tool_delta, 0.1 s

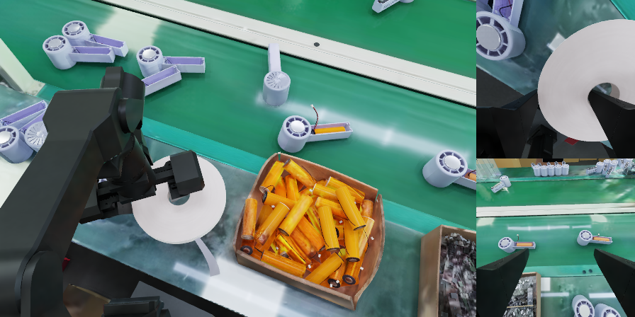R 575 335 82, 29 66 69, 92 2 -40, 86. L -144 522 193, 1 100 -1, 96 -1 29, 59. Camera 614, 0 88 47, 100 0 0

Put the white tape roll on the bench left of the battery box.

R500500500 L500500514500499499459
